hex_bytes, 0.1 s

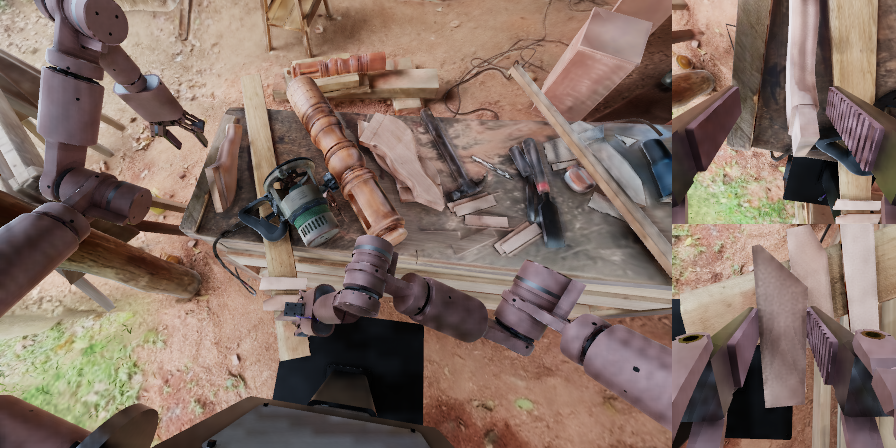R -134 675 55, -43 90 3, 7 0 100, 33. L -403 537 457, -1 100 7, 100 0 5, 61. Camera 740, -6 92 39, 100 7 0

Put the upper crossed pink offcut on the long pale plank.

83F7E087381C80E7B8BAF8008008008008008003CF
